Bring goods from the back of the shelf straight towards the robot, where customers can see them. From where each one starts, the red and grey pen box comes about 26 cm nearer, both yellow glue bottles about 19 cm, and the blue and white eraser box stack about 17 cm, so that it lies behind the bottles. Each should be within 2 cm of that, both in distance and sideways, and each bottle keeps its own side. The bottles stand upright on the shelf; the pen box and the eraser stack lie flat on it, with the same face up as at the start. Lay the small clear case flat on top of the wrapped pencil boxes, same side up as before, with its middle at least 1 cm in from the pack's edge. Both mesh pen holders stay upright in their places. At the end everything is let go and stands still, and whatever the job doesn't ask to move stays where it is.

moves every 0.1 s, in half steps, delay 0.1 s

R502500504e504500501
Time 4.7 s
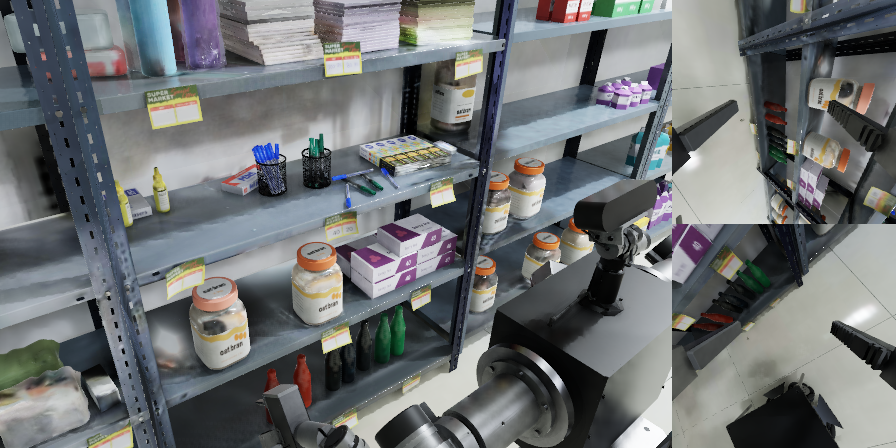C529 R635724536470586542595532503092e675723494 L462720430453563561464423552092e471692322 E500519

R507498513504500498500e514498505 L504500501
R515494527509498494500e525496509 L504500501
R521490539514496491500e537494514
R525484549520494490500e552490517
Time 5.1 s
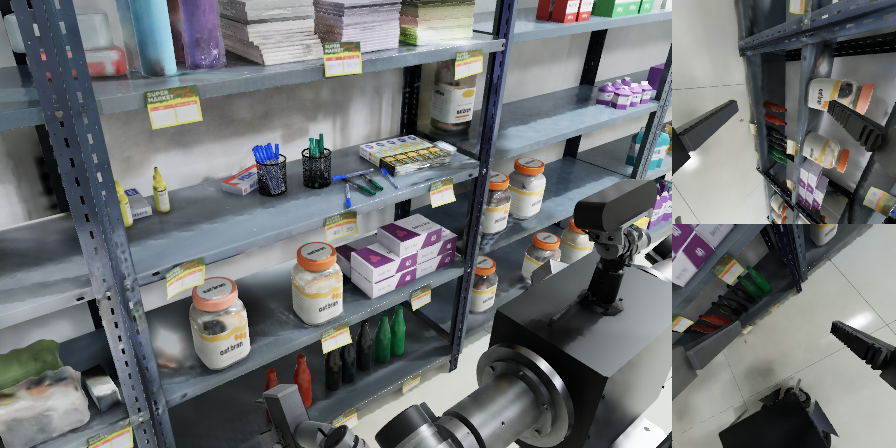C529 R636723540471584546595529507092e679723495 L462720430453563561464423552092e471692322 E500519

R528480559523490487500e564486519
R531476564525488484500e573478523
R532470567529486482500e583472523
R532466567530482480500e591464522
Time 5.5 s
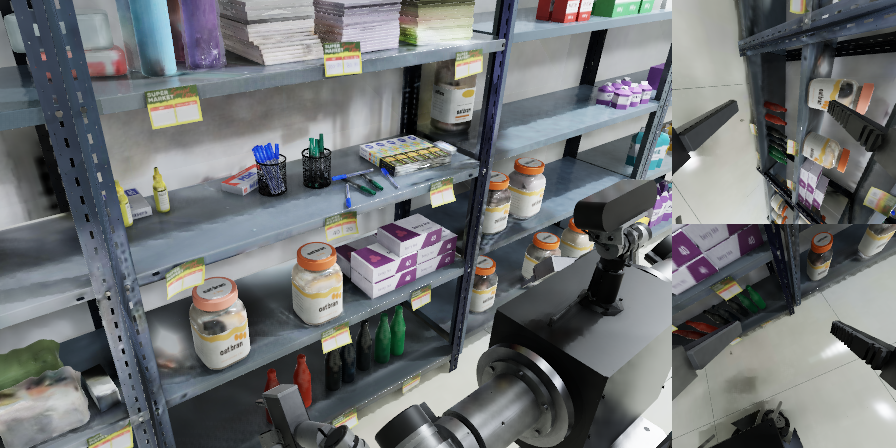C529 R642718553475577559596516521092e693719500 L462720430453563561464423552092e471692322 E500519

R529462568530480478500e594452522
R526458565529478475500e597440524
R522456560531474473500e601430520
R520458553529472472500e603418514
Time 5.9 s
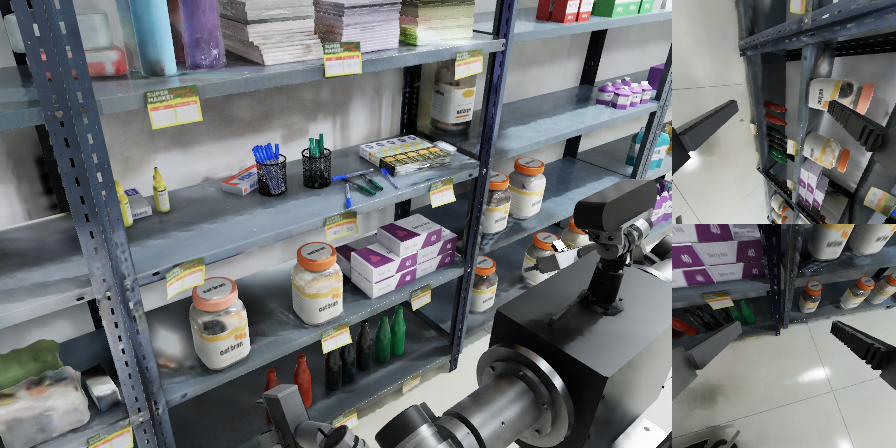C529 R646710567475566571592492539092e713707505 L462720430453563561464423552092e471692322 E500519

R515458547526470472500e599404513
R513458543526470472500e591394509
R508464536525470471500e582382508
R505468526519468472500e569374505
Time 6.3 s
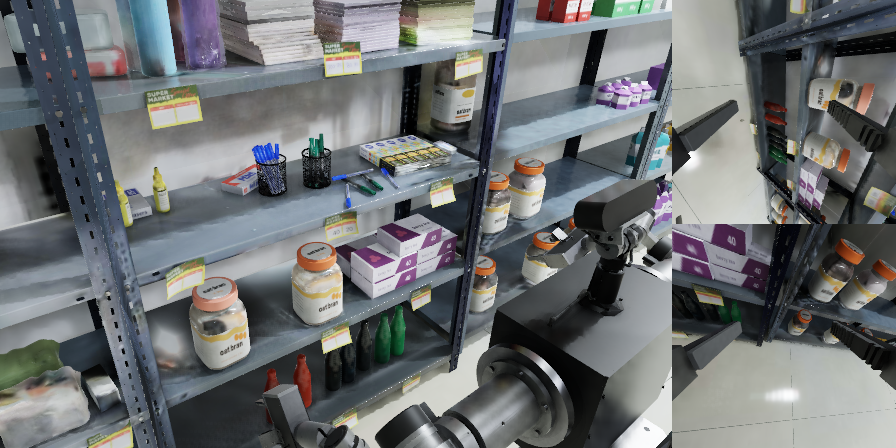C529 R647702576470556577575464556092e733686507 L462720430453563561464423552092e471692322 E500519

R506466522518468471500e560364501
R503474515515470471500e543360500
R503474512514470473500e532354494
R505464514514472475500e518358486
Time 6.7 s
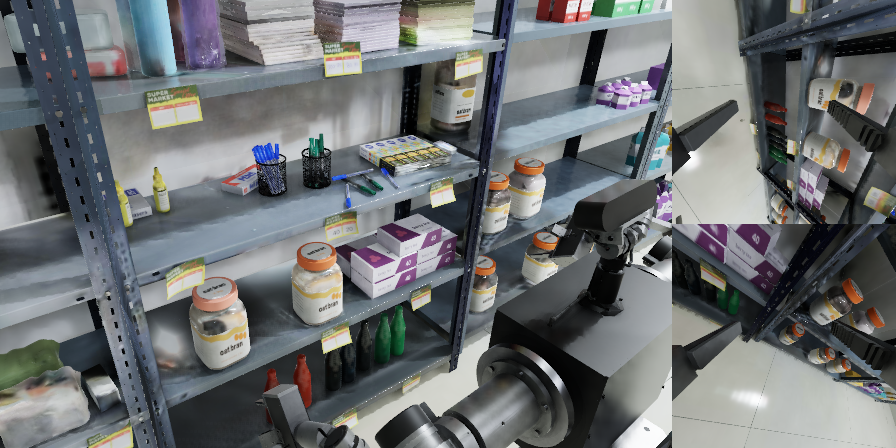C529 R647697579462555575549443566092e745657507 L462720430453563561464423552092e471692322 E500519

R501474506511474476500e503358487
R502472504510476477500e489360484
R499470502509476479500e477364480
R495466504510478480500e466374479
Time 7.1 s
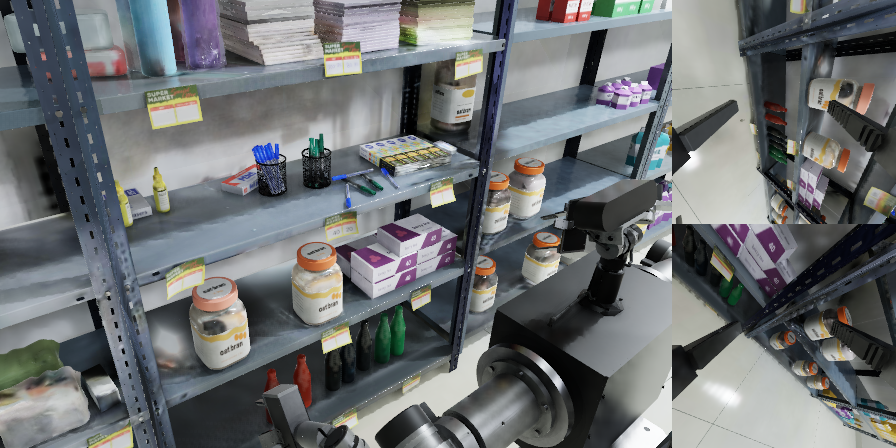C529 R647691579456556570523432569092e745627504 L462720430453563561464423552092e471692322 E500519

R495464504509480482500e456382479
R492464501509480485500e451392475
R488460503510482487500e445402476
R484462501508482486500e443414476
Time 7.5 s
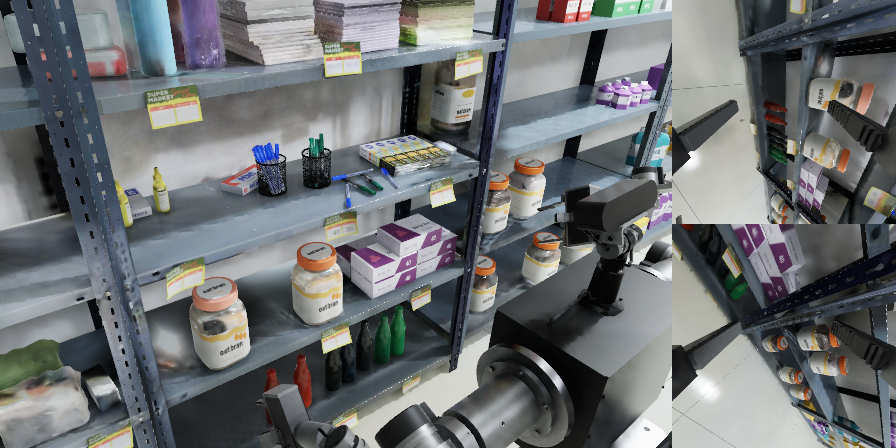C529 R645684579452557567503425566092e736603499 L462720430453564561464423552092e471692322 E500519

R484462501510484487500e443426476
R483466502509488492500e446438479
R482470501507488490500e451448482
R483472499506490492500e458460483
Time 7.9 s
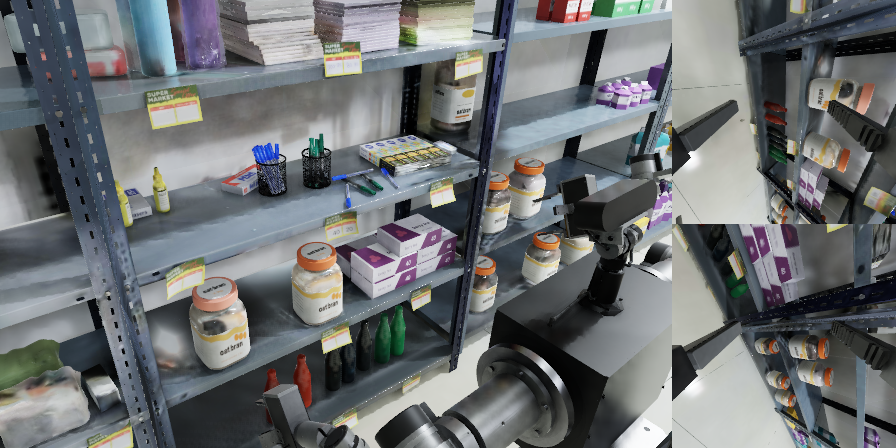C529 R641677579449557564489422561092e724588494 L462720430453564561464423552092e471692322 E500519

R486476499505494496500e464468485
R488482499504494498500e473478489
R493488502502496497500e485488493
R498494503e496496499
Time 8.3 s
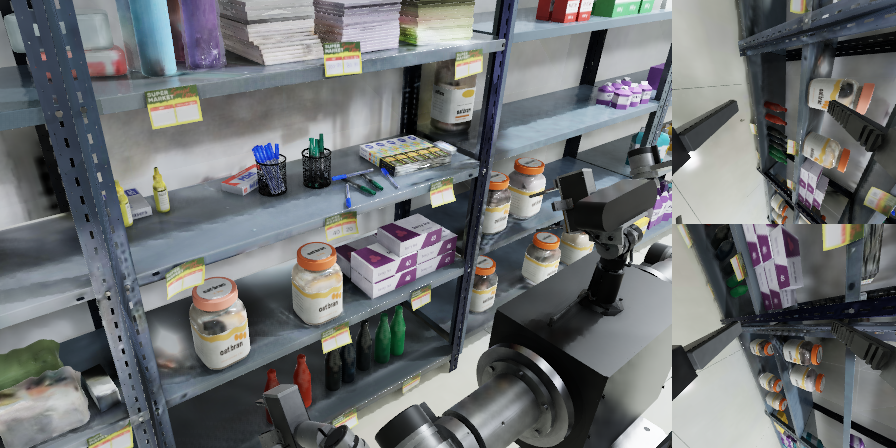C529 R639674578447557563483421558092e718581492 L462720430453564561464423552092e471692322 E500519

R499496502
hold
R496496502
R498496503
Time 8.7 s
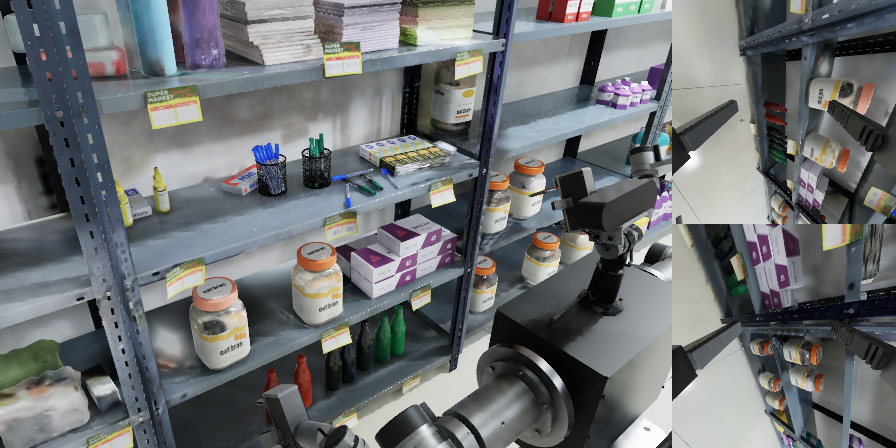C529 R639673578448558563483421558092e717581492 L462720430453564561464423552092e471692322 E500519

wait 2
R498496503503500500500e510508503
R495488514506498499500e504504505
R490474530508496499500e488494506
R486460545514494498500e477488507
R480448553518492496500e468484508
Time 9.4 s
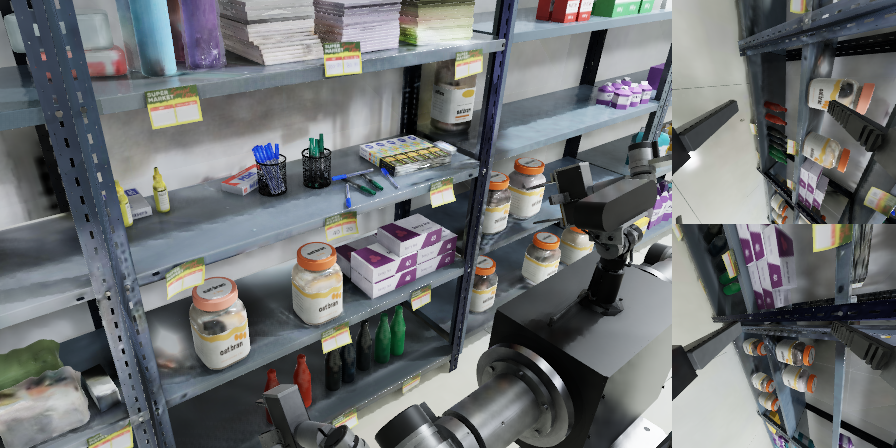C529 R637669583447554565481418554092e716581493 L462720430453564561464423552092e471692322 E500519

R471438561523488493500e460482512
R461430564523484493500e455484516
R451424563526480489500e444480517
R443424562528478486500e436482521
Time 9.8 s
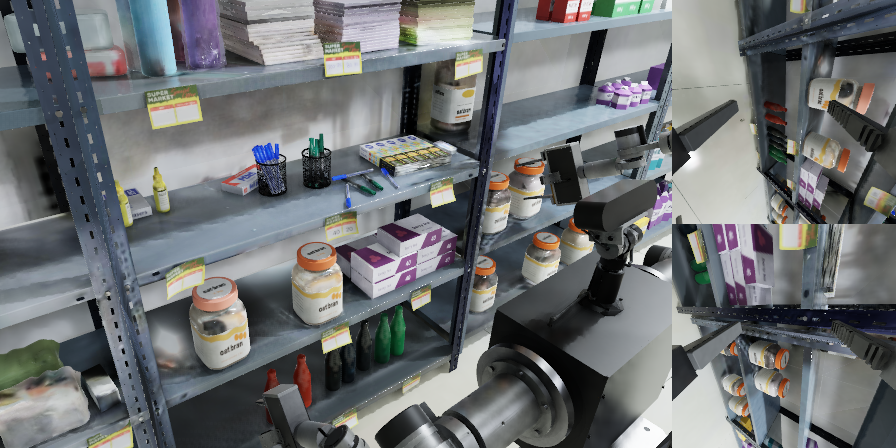C529 R630654597442546568472411536092e707577496 L462720430453564561464423552092e471692322 E500519

R431424558528476483500e432484523
R419430549526472479500e425488526
R411436540527468475500e421492528
R403450531525466471500e417498530
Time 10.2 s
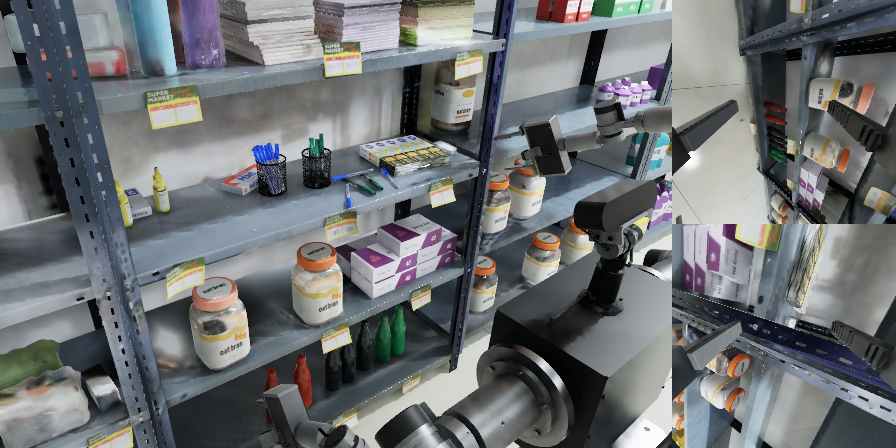C529 R615638609435540565456411510092e692574501 L462720430453564561464423552092e471692322 E500519

R395462523523466470500e411504530
R392472516522468464500e408510528
R392488506519468462500e407516527
R395500503519468459500e405524528
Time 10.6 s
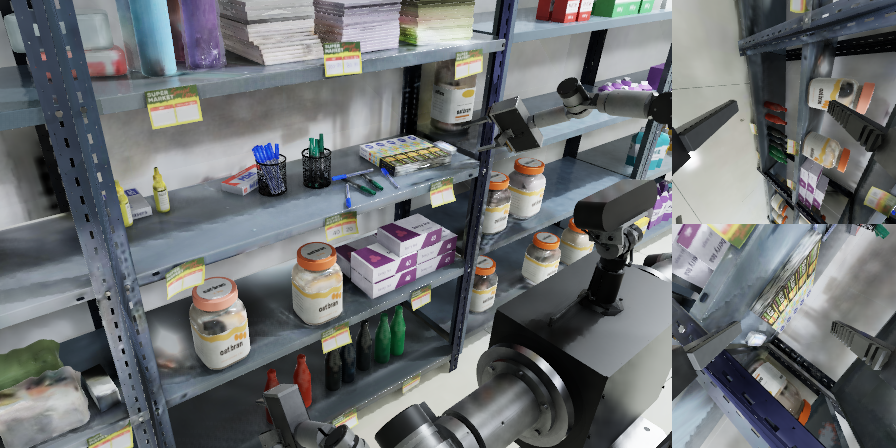C529 R592629614430546555436425482092e673576507 L462720430453564561464423552092e471692322 E500519

R399512501516472459500e405530526
R404512497518478461500e406536521
R409522494516482459500e409542516
R416524494515484461500e411550518
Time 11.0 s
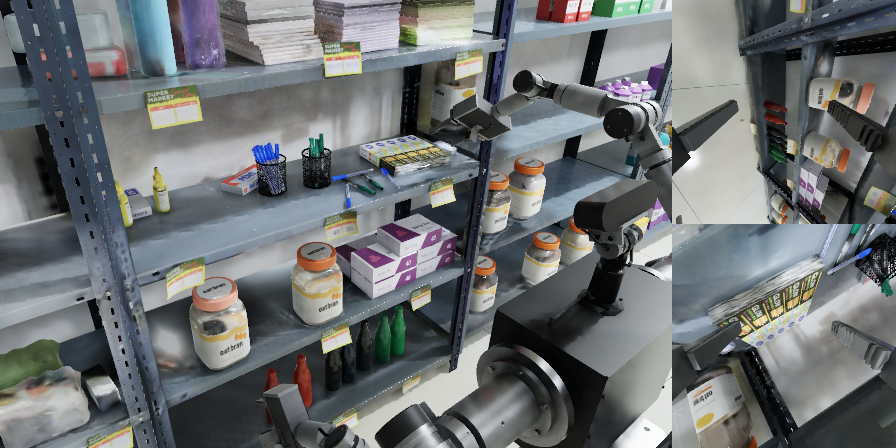C529 R571631614437560549422451460092e653583512 L462720430453564561464423552092e471692322 E500519

R426526491515488464500e415554513
R432524491516494467500e420556506
R439520488515498471500e422560503
R450518487514502475500e430560499
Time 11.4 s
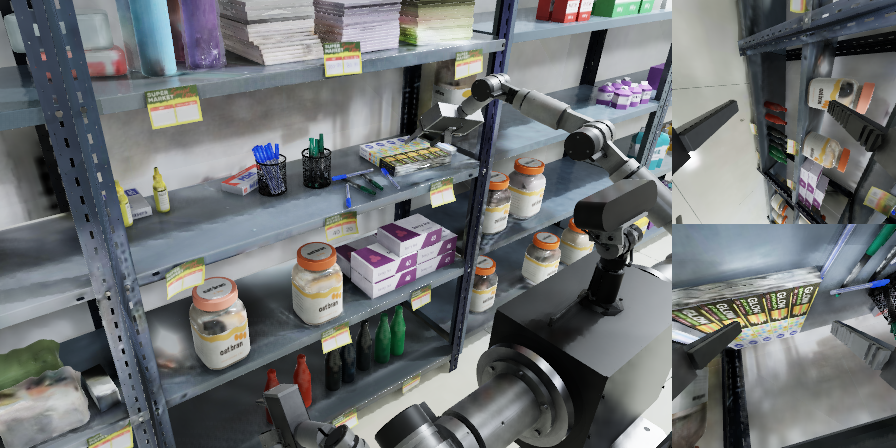C529 R555635612450569552416478450092e635594515 L462720430453563561464423552092e471692322 E500519

R457514487514504478500e435562496
R467512484512506484500e442562493
R473512482510510487500e447560490
R483510482510514490500e447560487
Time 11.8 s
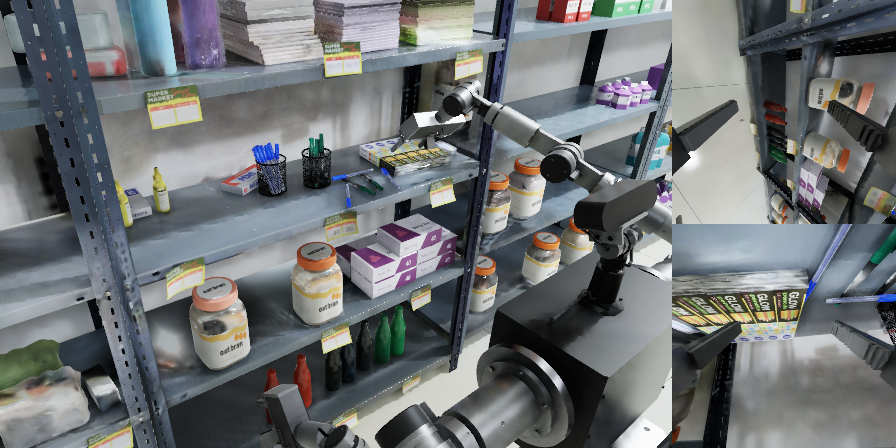C529 R547636610463570561412495452092e621607514 L462720430453563561464423552092e471692322 E500519

R487510477508514493500e457554487
R494510478504514495500e466550492
R500508480504512498500e473542492
R505508484504512498500e474540485
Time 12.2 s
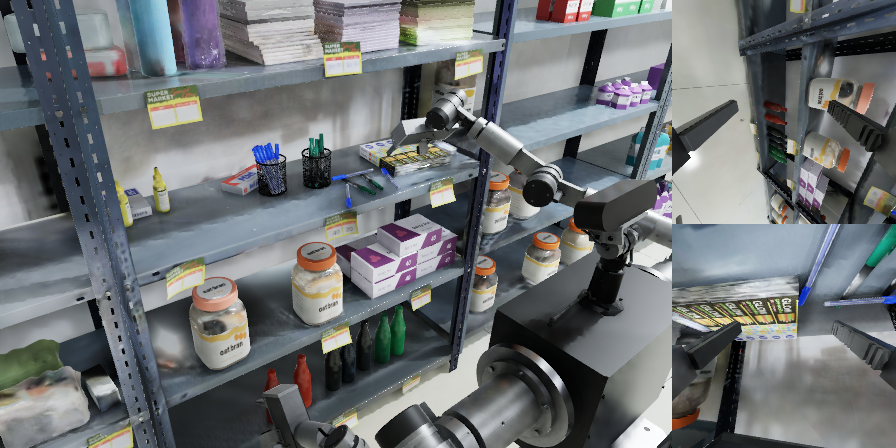C529 R545637605473567569407501462092e612618511 L462720430453563561464423552092e471692322 E500519

R507510485500512500500e483528489
R507508488500508500500e486524489
R504504491502506501500e487520490
R502504494e492512494
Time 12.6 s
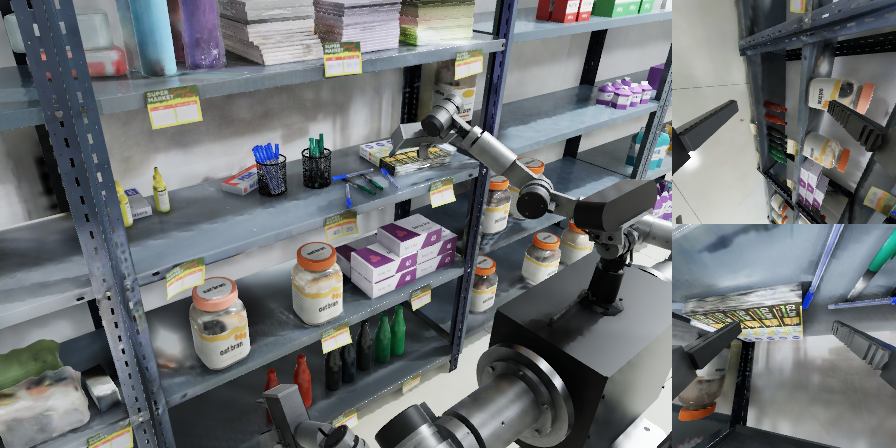C529 R547638603478566572405501469092e609624508 L462720430453563561464423552092e471692322 E500519

R500504497e498504499
hold
hold
hold
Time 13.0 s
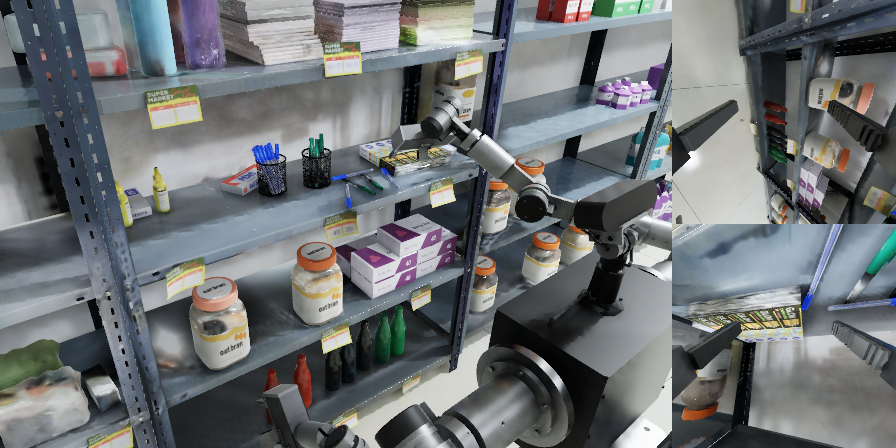C529 R547639602478566572405501470092e608626508 L462720430453563561464423552092e471692322 E500519

hold
Le499500502
L496498505499502502500e495498506
L493496510496504505500e489496514
L490492513495506506500e483494522
L487488517494506508500e479492527
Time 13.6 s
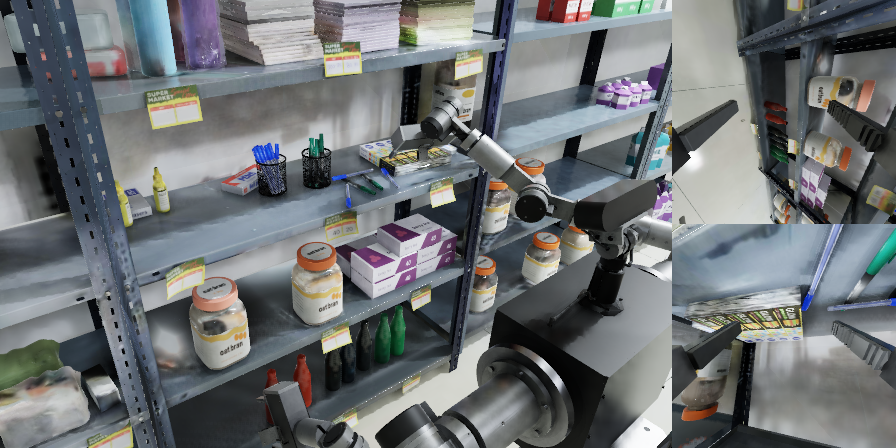C529 R547639602478566572405501470092e608626508 L461719432453564562467423554092e469691324 E500519

L481484521491508511500e475488536
L477480523490510513500e472484539
L475474526489510514500e470478542
L472468527488510516500e466472547
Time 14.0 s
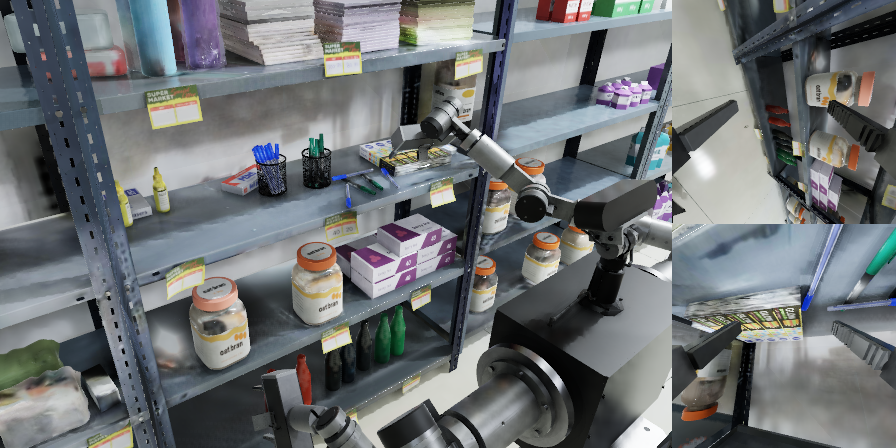C529 R547639602478566572405501470092e607626508 L457716436452564560477425562092e464688331 E500519

L465462526487510517500e466464547
L463456525485510519500e466458547
L460446522484510521500e466450547
L457440520484508521500e469444544
